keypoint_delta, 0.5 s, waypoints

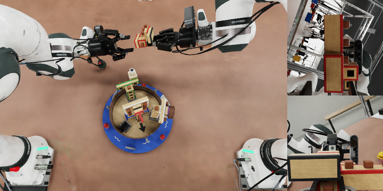R 25 561 421, -97 25 7, 17 39 90, 31. L -61 589 429, 97 -24 -5, -20 -89 41, 55. Camera 849, 0 95 32, 100 0 0

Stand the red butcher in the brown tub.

R498502503506513527495489471 L499499499499494502502502499
